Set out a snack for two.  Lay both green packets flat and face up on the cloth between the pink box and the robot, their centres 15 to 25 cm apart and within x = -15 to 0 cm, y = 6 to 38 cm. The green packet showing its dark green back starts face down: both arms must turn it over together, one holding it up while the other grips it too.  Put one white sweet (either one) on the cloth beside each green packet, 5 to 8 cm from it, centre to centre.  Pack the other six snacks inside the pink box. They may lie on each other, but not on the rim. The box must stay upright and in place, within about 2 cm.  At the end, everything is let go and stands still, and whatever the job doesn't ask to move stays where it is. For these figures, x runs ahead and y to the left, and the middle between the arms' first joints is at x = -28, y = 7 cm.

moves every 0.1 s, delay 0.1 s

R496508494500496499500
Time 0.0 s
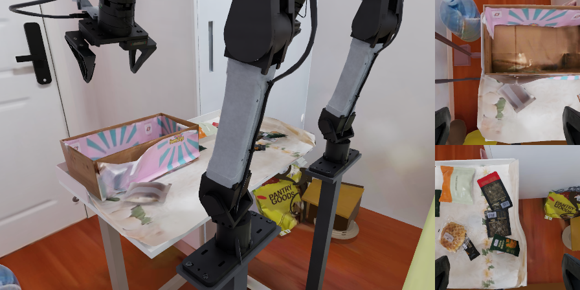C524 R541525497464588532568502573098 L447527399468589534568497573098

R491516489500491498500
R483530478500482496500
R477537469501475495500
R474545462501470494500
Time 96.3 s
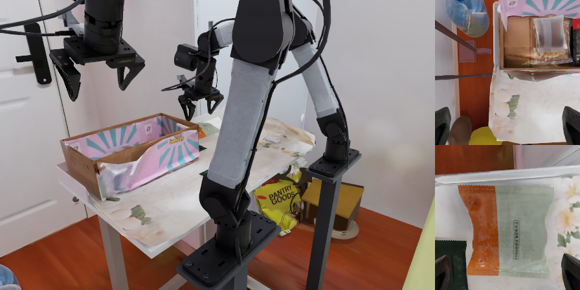C524 R483581494482596520572499569098 L442534392468590530568499574098

R505508499497498499500
R505508499497498499500
R505508499497498500500
R505508499497499500500
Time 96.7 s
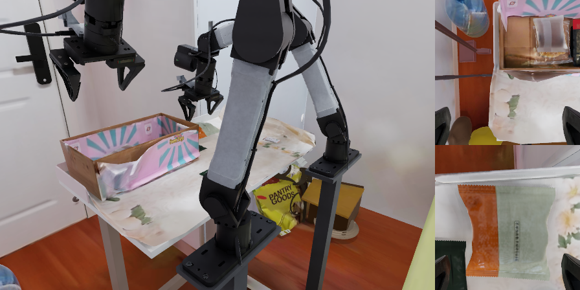C524 R483581493482596520571499570098 L442534392468590530568499574098

R505507499497499499500
R504505499497499500500
R504505499497499500500
R504505499497499500500
R504505499497499500500
R504505499497499500500
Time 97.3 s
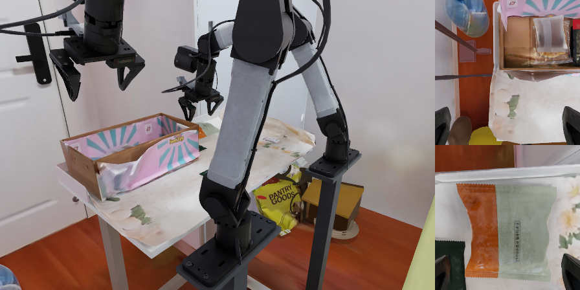C524 R483582493482597519571499570098 L442534392468590530568499574098

R503503500
R502501500
hold
hold
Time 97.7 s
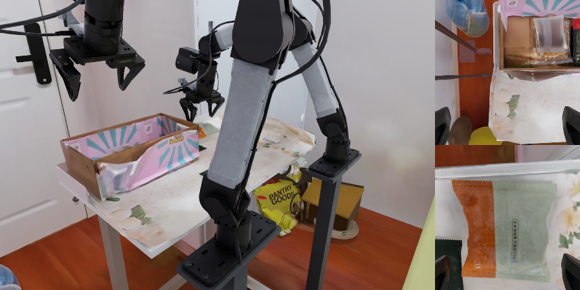C524 R484583493483597517571500570098 L442534392468590530568499574098

hold
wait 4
R501501500
R502504500500501500500
R503506500
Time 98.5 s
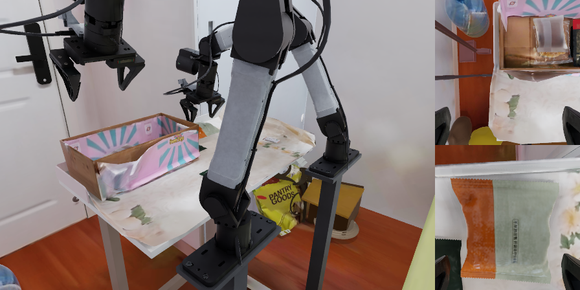C524 R485584493483597517571500571098 L442534392468590530568499574098

R502506500500502500500
R503506500
R502505500500503500500
R501505501
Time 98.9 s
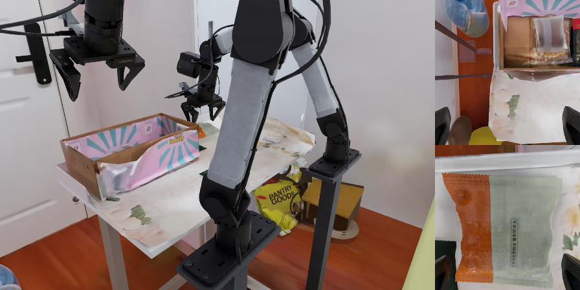C524 R485587493483597517571500570098 L442534392468590530568499574098

R500505501
R500508501
R500510501
R500511502
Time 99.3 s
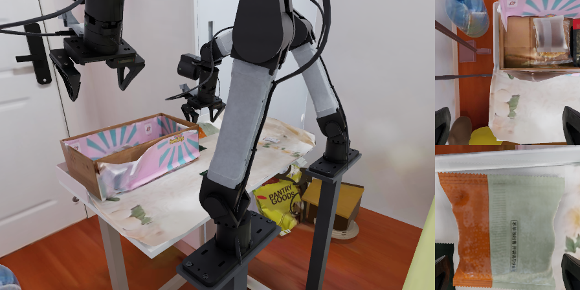C524 R485588493482597517571500570098 L442534392468590530568499574098

R500512501
R501514501
R501515500
R501516500
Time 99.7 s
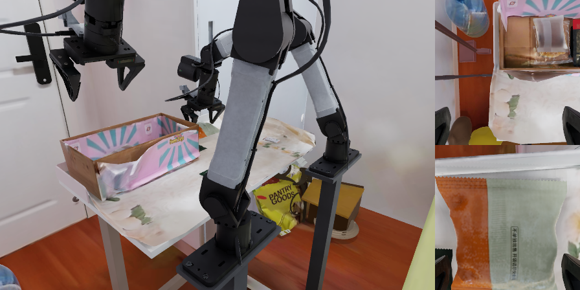C524 R485590494481597518571501570098 L442534392468590530568499574098

R501516500
R501516501
R501515501
R501515501
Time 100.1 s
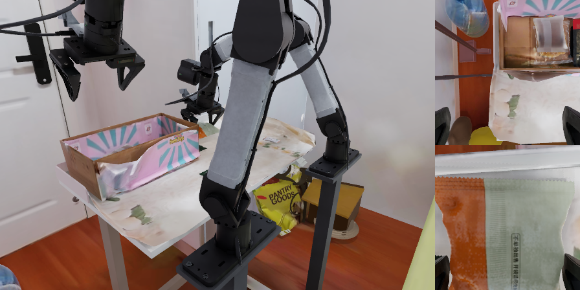C524 R484593494482597518572501570098 L442534392468590530568499574098

R501515500
R501516500
R501516500
R501516501
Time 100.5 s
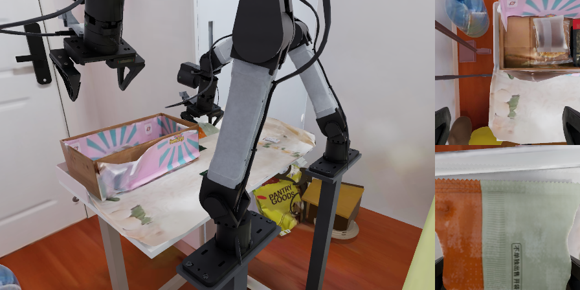C524 R484596495481597518572501570098 L442534392468590530568499574098

R501515501
R501515501
R501516500
R501516500
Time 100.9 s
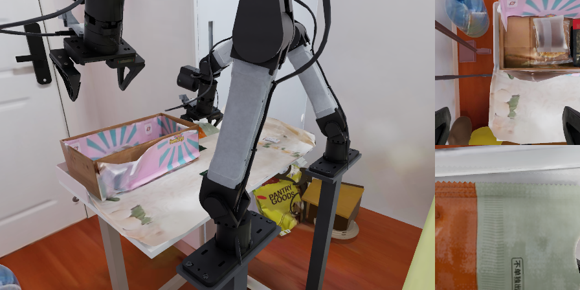C524 R484598495481597518572501569098 L442534392468590530568499574098

R501516500
R502518500
R503520499499501497500
R500500500500500500500
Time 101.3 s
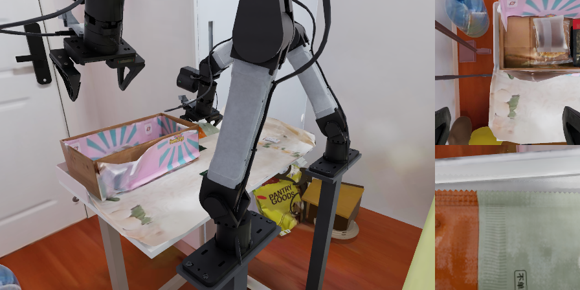C524 R482599496480596519572502569098 L442534392468590530568499574098

R500500500500500500500
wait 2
R501501499500500500495
R500501499500500500495
R501501499500500500491
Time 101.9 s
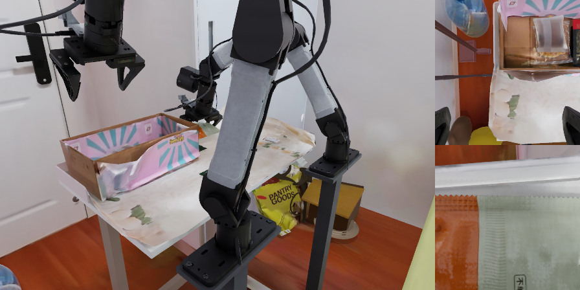C524 R482599497479596520572501569094 L442534392468590530568499574098

R500501498499500500491
R501501498499500499491
R500501498499500499491
R500501498499500500491
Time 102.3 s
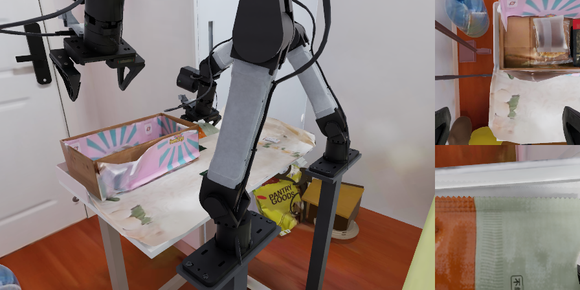C524 R482599497479596520572501569085 L442534392468590530568499574098

R500501498499500500493
R500501498499500499494
R500501498499500499495
R500501498499500500495
R502490497499500500506
R503480495
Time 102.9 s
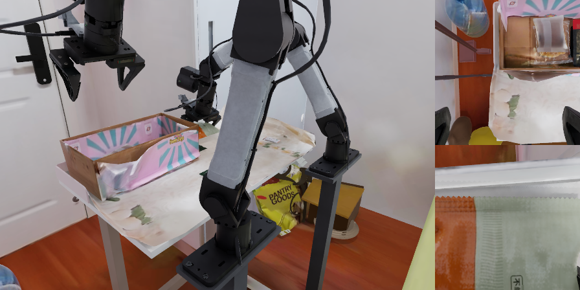C524 R482599497479596520572501569083 L442534392468590530568499574098

R506458492501500500500
R504436492503500502500
R495414492507499507500
R487400492510499510500
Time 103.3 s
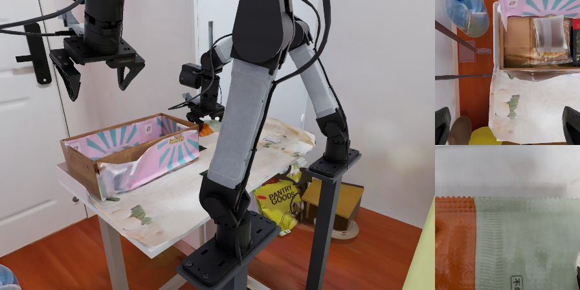C524 R489592493487598515572499569083 L442534392468590530568499574098

R476408477512499510500
R469421465512500508500
R459447453511500506500
R453467449510502506500
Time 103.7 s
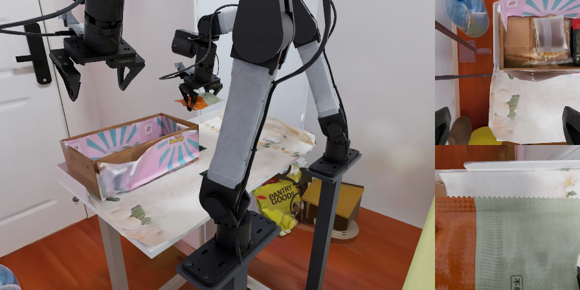C524 R482567483481596522568496573083 L442534392468590530568499574098

R450490449509504504500
R452504448508505501500
R455515454509505502500
R457521459509505504500
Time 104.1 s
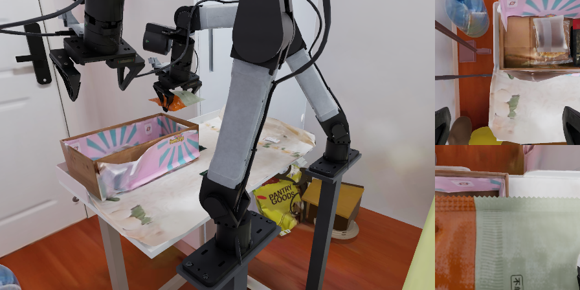C524 R466564464479594528566492575083 L442534392468590530568499574098

R470531473508505504500
R479539483507505503500
R490538494506505502500
R499540499505505499500
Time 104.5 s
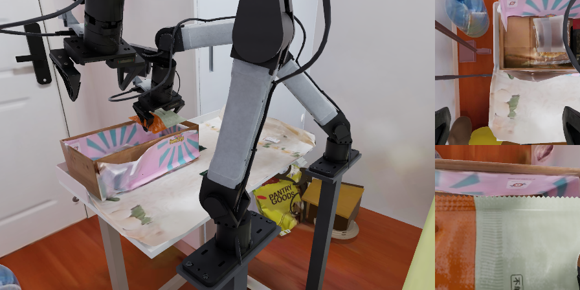C524 R455575454476591533567491574083 L442534392468590530568499574098

R502533500504503498500
R502525499504502498500
R501514499504501499500
R501508498504501500500
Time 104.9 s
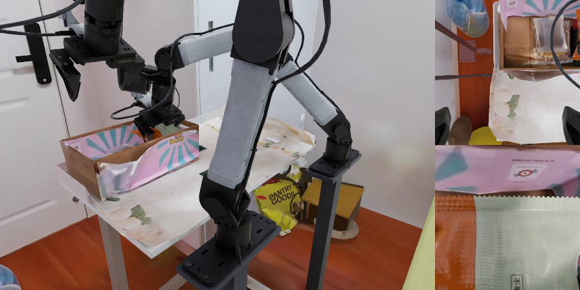C524 R455584455477591534568490572083 L442534392468590530568499574098

R500505498503501500500
R500502498503501500500
R499500498503501500500
R499501498503501500500
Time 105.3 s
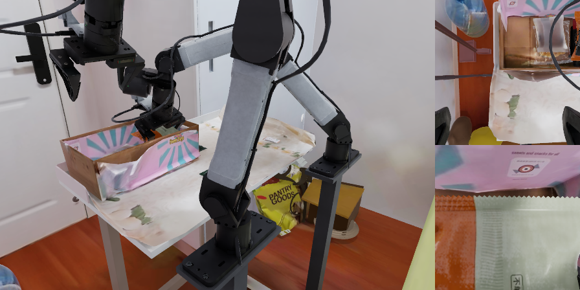C524 R455586455478591534568489572083 L442534392468590530568499574098

R499500498503501500500
R499500498503501500500
R499500498503501500500
R499500498503501500500
R499501498503501500500
R498500498
R498500499
R498498500
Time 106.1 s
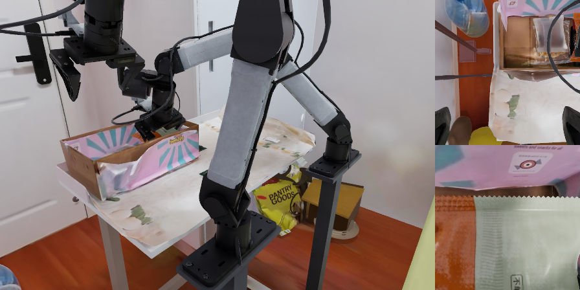C524 R456586454479591536568488572083 L442534392468590530568499574098

R498498500
R498498500
R497498500
R498498500
R497498499
R498498499
R497498500
R498498500
R498498499
R498498499
R498498499
R498501499
R498504500
R498507499
R499510500
R501512500
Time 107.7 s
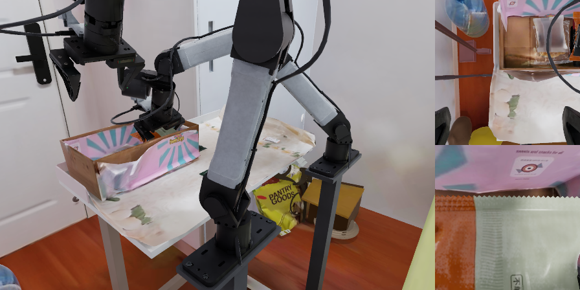C524 R455586454477590536569489572083 L442534392468590530568499574098

R503514500
R503515500
R503515500
R503516500
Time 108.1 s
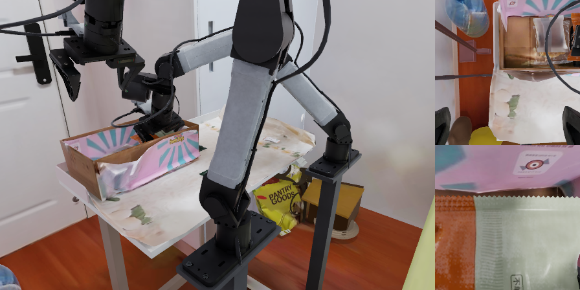C524 R455589454477590536569489572083 L442534392468590530568499574098

R503514500
R503515500
R504517500
R504519500
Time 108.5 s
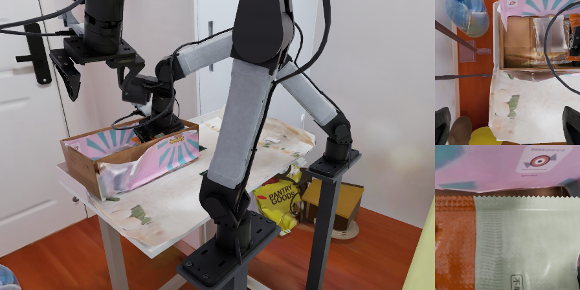C524 R454590454476590537569489572083 L442534392468590530568499574098

R505520500
R500500500500500500500
R500500500
hold
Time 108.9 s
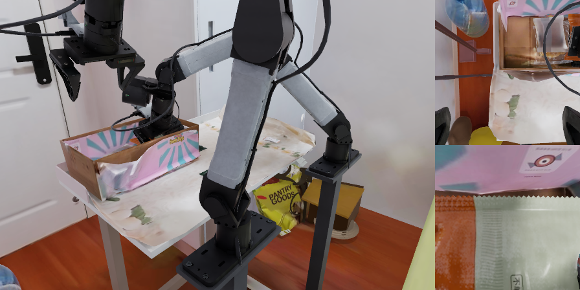C524 R454591454475590537569490572083 L442534392468590530568499574098

hold
R500500500500500500515
R500500500500500500515
R500501500500500500508
hold
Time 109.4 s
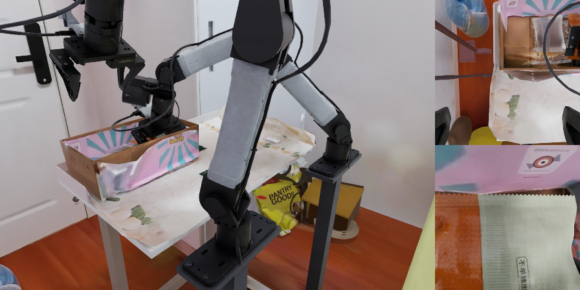C524 R454591454475589537569489571097 L442534392468590530568499574098

hold
hold
R499489498
R498478498
R496454497
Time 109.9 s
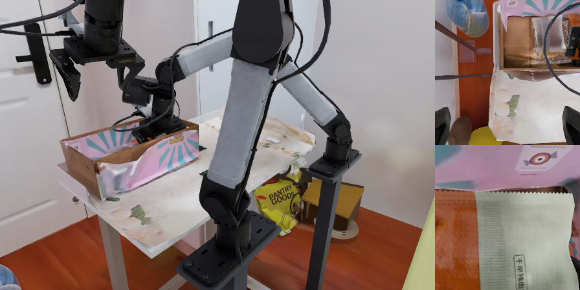C524 R455590454477590537569488571097 L442534392468590530568499574098

R493436497499500504500
R506432505496501505500
R520437514493501506500
R538454522492501505500
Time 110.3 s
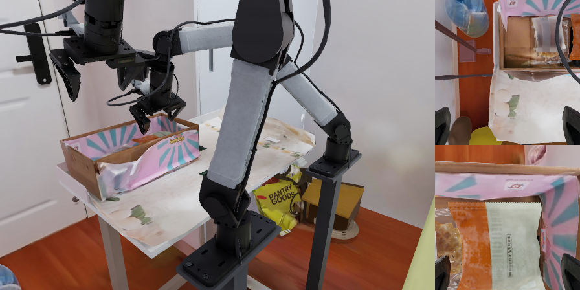C524 R456574454478590537569488571097 L442534392468590530568499574098

R547458532492501506500
R556469538492500506500
R561481538492498504500
R562503537491498503500
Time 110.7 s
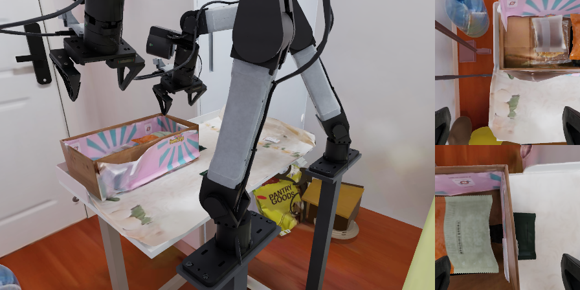C524 R472564465476592531573496569097 L442534392468590530568499574098

R558518535491497503500
R540536523490496502500
R522547511491495502500
R507546500492495502500
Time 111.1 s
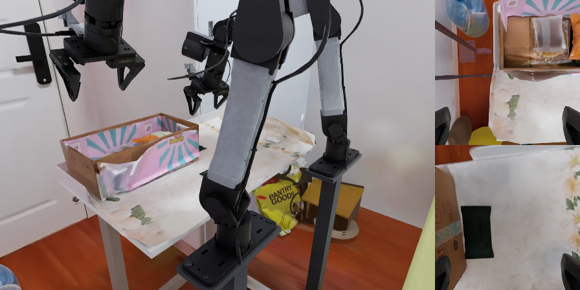C524 R488573478473593525575504566097 L442534392468590530568499574098

R502541495493495500500
R499531496495497500500
R501527498496498499500
R504517498497498499500
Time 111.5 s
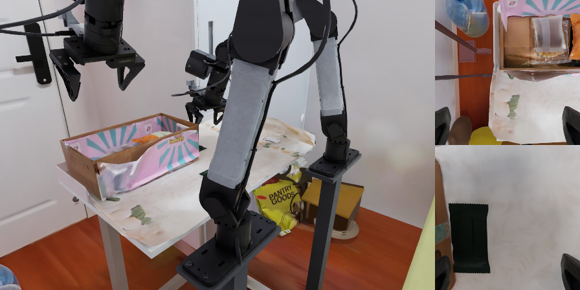C524 R488585478470593520573508568097 L442534392468590530568499574098

R504508499497498499500
R503504500
R503504500
R503504500
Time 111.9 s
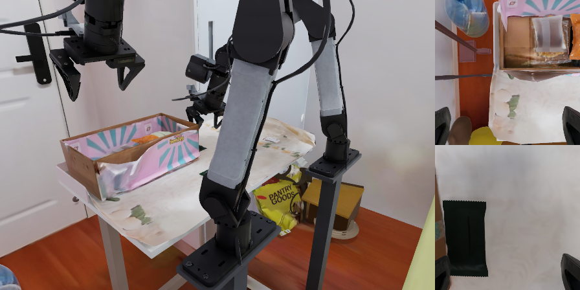C524 R488587478471594519572509569097 L442534392468590530568499574098

R503503500
R503503500
R503503500
R503503500
R503503500
R502503499
R502503499
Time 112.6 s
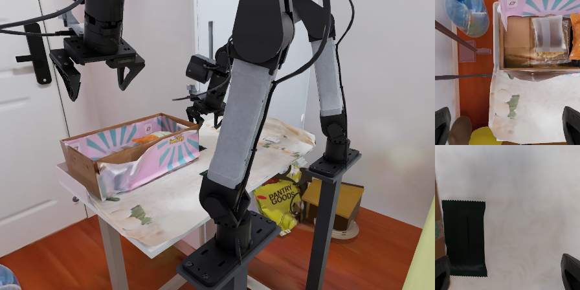C524 R488587478471594518572509569097 L442534392468590530568499574098

R501502499
R502502499
R501502499
R501502500
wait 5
R501504500
R500506499
R499508500
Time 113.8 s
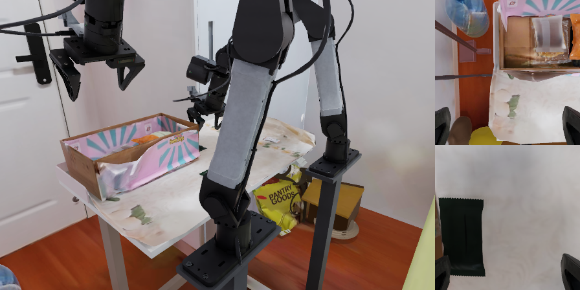C524 R489588478471594517572509569097 L442534392468590530568499574098

R498509500
R498509500
R499507500
R499507500
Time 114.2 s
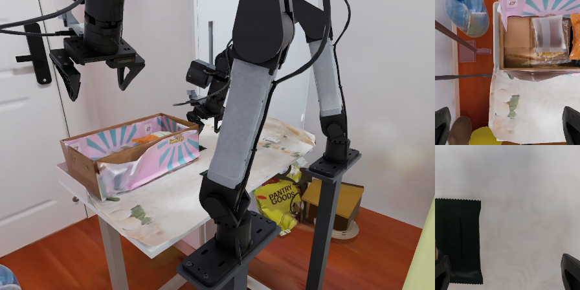C524 R489591478471594517572509569097 L442534392468590530568499574098

R499507500
R499508500
R499508499
R499508499
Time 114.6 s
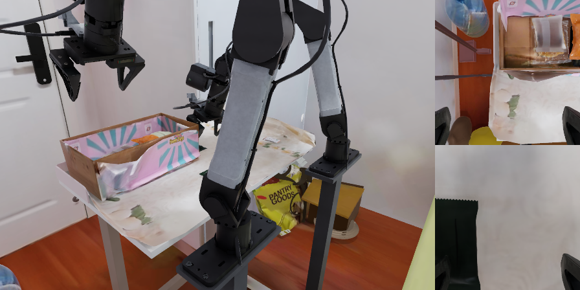C524 R488594478471594517572509569097 L442534392468590530568499574098

R499507499
R500507499
R499507499
R499508499
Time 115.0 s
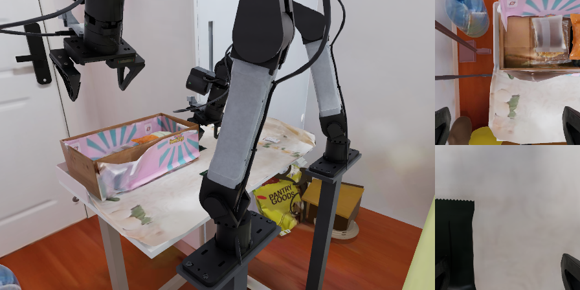C524 R488596478471594517572509569097 L442534392468590530568499574098

R500510499
R502512499
R500500500500500500500
R500500500
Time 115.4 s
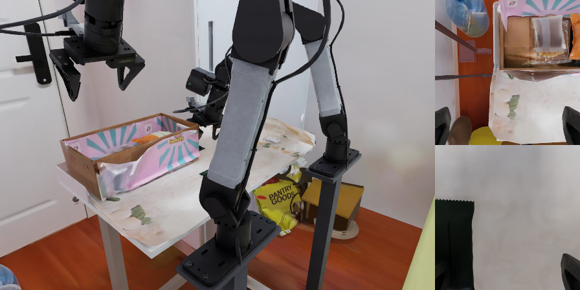C524 R487597478469593517571511569097 L442534392468590530568499574098

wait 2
R505500506501500498495
R509499511502500497495
R513499517504500496491
R517498523506501494491
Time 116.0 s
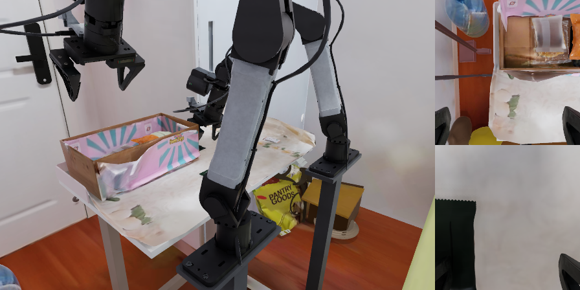C524 R487597479468594516571512570091 L442534392468590530568499574098

R519497525507501493491
R521497528508501493491
R519487524508501493492
R518478519508501494495
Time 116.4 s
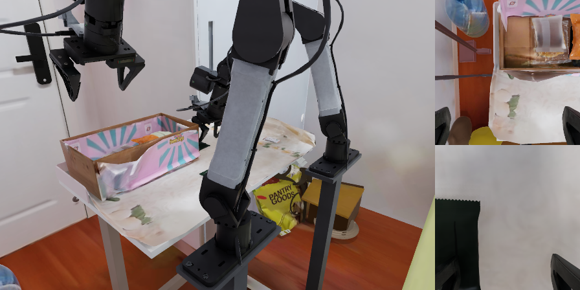C524 R491597483471594517571509570077 L442534392468590530568499574098

R511462510508501496500
R502447504507501500500
R486450489507501504500
R473457477507501509500
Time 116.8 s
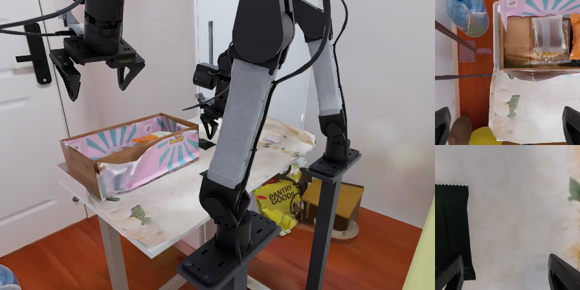C524 R498592484484597518572499570074 L442534392468590530568499574098

R474479473505501508500
R481497479504503506500
R486501492504504506500
R493507497503504503500
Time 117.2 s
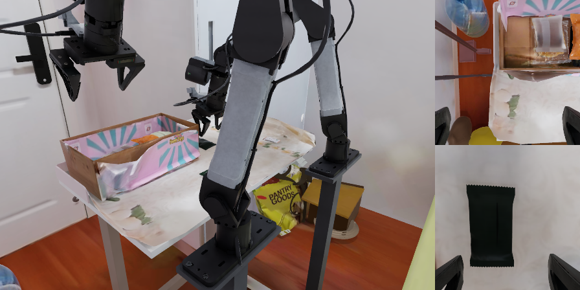C524 R491588476477595521570501571074 L442534392468590530568499574098

R500508499502503500500
R500504499
hold
R498498499
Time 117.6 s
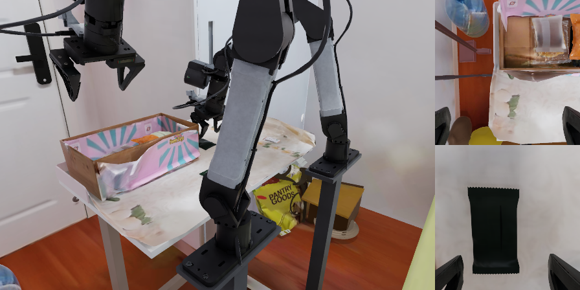C524 R491590476477595521571501570074 L442534392468590530568499574098

R498498499
R498498499
R498498499
R498498499
R499499499
hold
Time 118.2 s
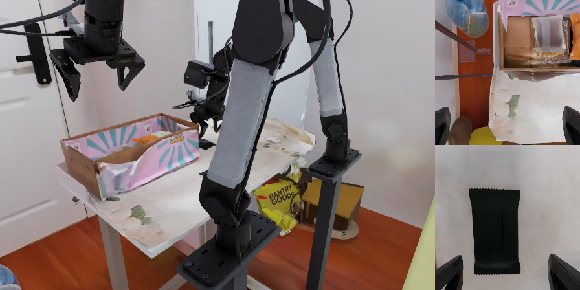C524 R490590476477595523572501570074 L442534392468590530568499574098

hold
hold
hold
R499501498499499501500
R500503496
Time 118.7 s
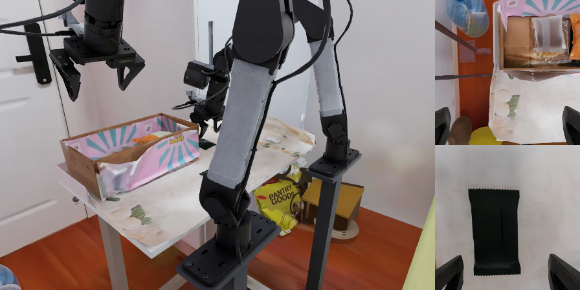C524 R490590476477594523572500569074 L442534392468590530568499574098

R501505494497499502500
R501505492497498503500
R500503492496498503500
R499502493497498502500
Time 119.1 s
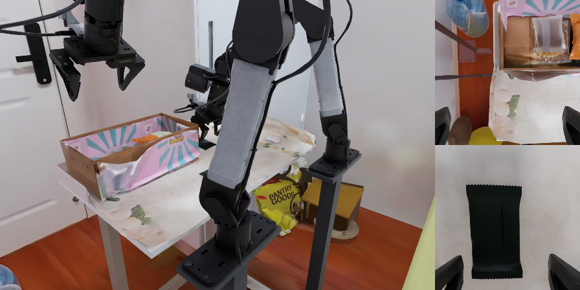C524 R491593475476594523572501570074 L442534392468590530568499574098

R496501495497499503500
R496503495497499503500
R498505495497499502500
R499507495497499501500
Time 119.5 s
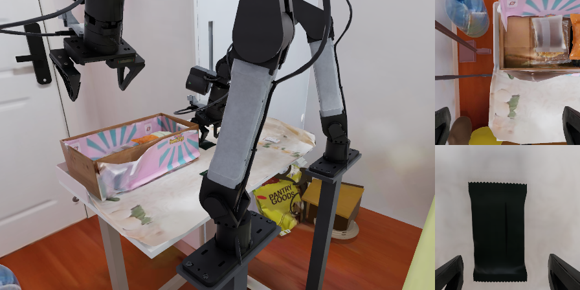C524 R490594474474594522571503570074 L442534392468590530568499574098

R499508496
R498509497
R499511497
R499512497
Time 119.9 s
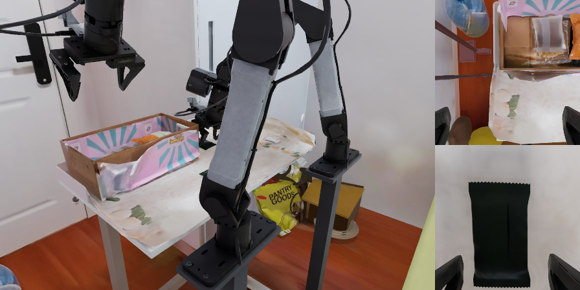C524 R490596474473594522571504570074 L442534392468590530568499574098

R499512497
R499509497
R499509497
R499511498
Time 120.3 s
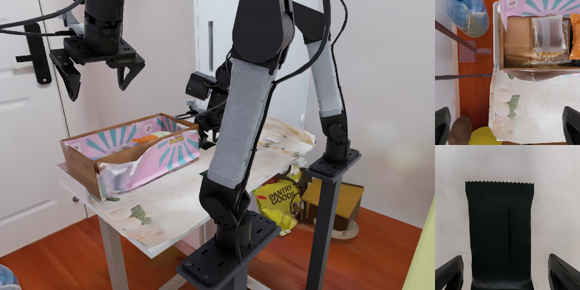C524 R489598474473594522571505570074 L442534392468590530568499574098

R500514498497499499500
R500500500500500500500
R500500500500500500500
hold
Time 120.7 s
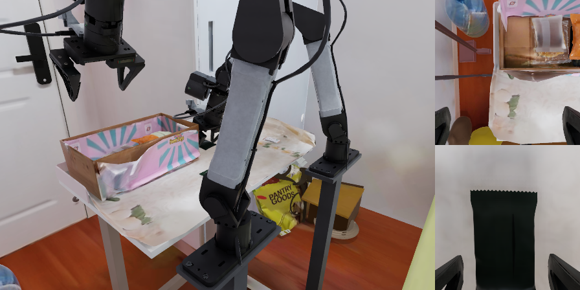C524 R488598475470593523571505570074 L442534392468590530568499574098

hold
R501501499499500500495
R501501499499500500495
R501501499499500500491
R500501499499500500491
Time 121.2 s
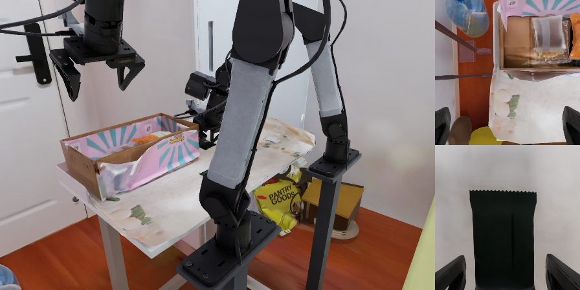C524 R488598475471593523571505570068 L442534392468590530568499574098

R500501499499500500491
R500501499499500500491
R500500499499499500491
R500500499499499500491
